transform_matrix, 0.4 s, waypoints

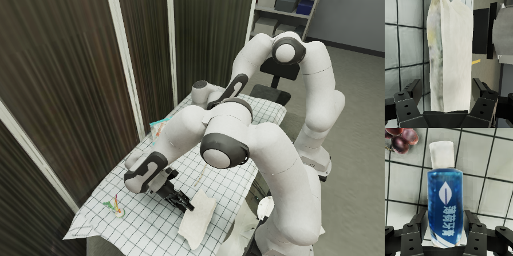R 564 -131 26, 1 -1 -100, -99 -12 -1, 42. L 360 328 53, -82 -3 -58, -58 -2 82, 60. Camera 112 704 989, 36 -61 -70, -86 -51 0
right matrix: 0.121 -0.993 0.006 0.564 -0.993 -0.121 -0.006 -0.131 0.007 -0.006 -1.000 0.026; gripper: 0.042
left matrix: 0.036 -0.576 -0.816 0.360 -0.999 -0.019 -0.031 0.328 0.002 0.817 -0.577 0.053; gripper: 0.060

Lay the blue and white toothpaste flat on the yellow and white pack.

right matrix: 0.122 -0.993 0.004 0.563 -0.993 -0.122 -0.004 -0.131 0.005 -0.003 -1.000 0.026; gripper: 0.032
left matrix: 0.041 -0.573 -0.818 0.365 -0.999 -0.031 -0.028 0.326 -0.010 0.819 -0.574 0.052
